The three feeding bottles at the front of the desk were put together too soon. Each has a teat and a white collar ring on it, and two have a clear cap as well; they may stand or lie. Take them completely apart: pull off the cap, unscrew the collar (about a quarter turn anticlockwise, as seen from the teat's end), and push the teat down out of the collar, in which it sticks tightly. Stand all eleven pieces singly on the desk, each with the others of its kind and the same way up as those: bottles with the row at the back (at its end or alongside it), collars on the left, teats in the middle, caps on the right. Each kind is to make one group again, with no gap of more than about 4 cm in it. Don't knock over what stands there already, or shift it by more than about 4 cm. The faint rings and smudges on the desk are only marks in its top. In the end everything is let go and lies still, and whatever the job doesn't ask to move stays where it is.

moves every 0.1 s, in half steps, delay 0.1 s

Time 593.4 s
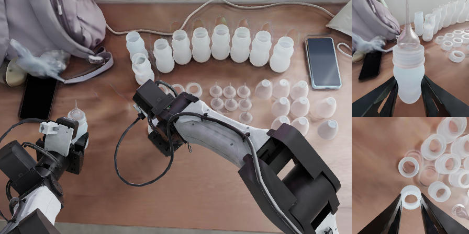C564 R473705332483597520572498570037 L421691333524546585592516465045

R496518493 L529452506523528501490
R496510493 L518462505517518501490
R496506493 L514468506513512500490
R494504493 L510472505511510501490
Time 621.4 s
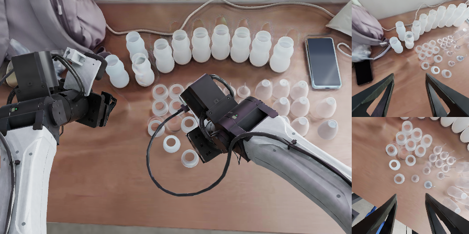C564 R503675323482592534588499548056 L441664340521579557593502463063

R644420495516556504500
R626432494513550502500
R606444492511544501500
R569470492506530500500
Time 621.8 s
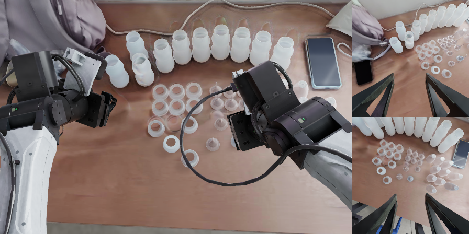C564 R521662323488589545597500525056 L441664340521579557593502463063

R543484496504518499500
R528492496501512498500
R524494495501510498500
R524494495501510498500
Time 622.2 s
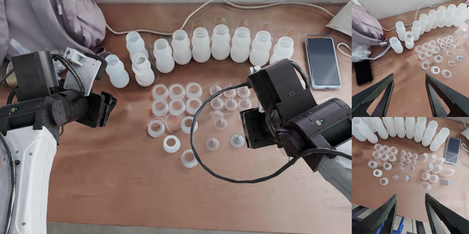C564 R524661323490588546598500521056 L441664340521579557593502463063

R522494496501508498500
R518492497502506499500
R512494497
R508498498
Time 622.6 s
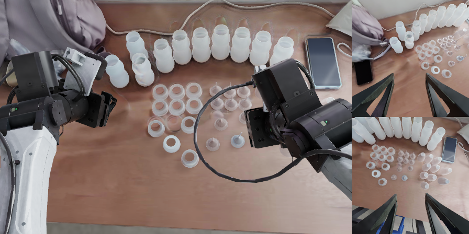C564 R526660323492588547598500518056 L441664340521579557593502463063

R503502497
R501504498
R499504498
R499504498
R499504498
R499504498
R499504498
hold
hold
R499504498
R499504498
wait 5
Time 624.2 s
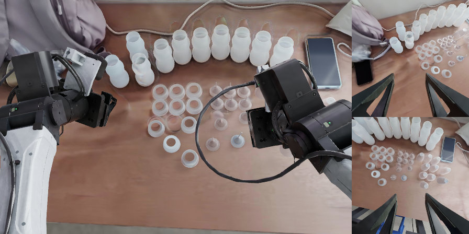C564 R526660323492588547598500518056 L441664340521579557593502463063

hold
hold
hold
hold
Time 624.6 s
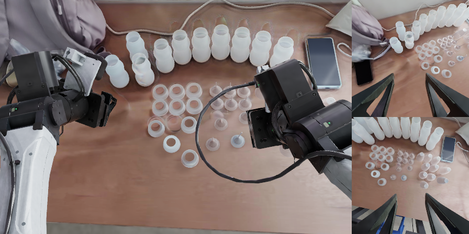C564 R526660323492588547598500518056 L441664340521579557593502463063

hold
hold
hold
hold
